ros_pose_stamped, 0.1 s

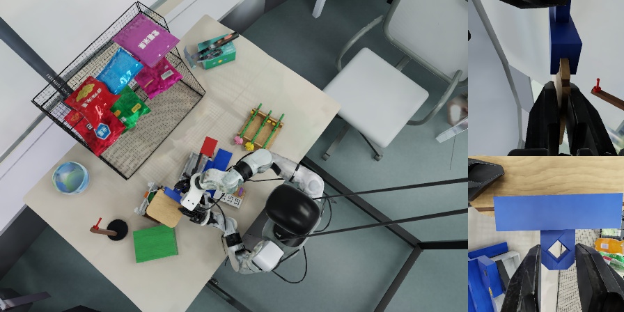R 368 129 223, 56 46 -69, 75 6 66, 26. L 329 185 187, 69 31 65, 66 11 -75, 5. Camera 93 189 1331, 17 -23 -96, -80 -60 0
right_pose: {position: {x: 0.3676, y: 0.1293, z: 0.2226}, orientation: {x: 0.566, y: 0.724, z: 0.384, w: 0.089}}
right_gripper: {position: 0.0259}
left_pose: {position: {x: 0.3293, y: 0.1851, z: 0.1875}, orientation: {x: -0.367, y: 0.196, z: -0.556, w: 0.719}}
left_gripper: {position: 0.0049}

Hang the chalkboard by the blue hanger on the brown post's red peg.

right_pose: {position: {x: 0.3670, y: 0.1312, z: 0.2224}, orientation: {x: 0.562, y: 0.726, z: 0.386, w: 0.089}}
right_gripper: {position: 0.0000}
left_pose: {position: {x: 0.3284, y: 0.1843, z: 0.1875}, orientation: {x: -0.366, y: 0.197, z: -0.559, w: 0.717}}
left_gripper: {position: 0.0000}
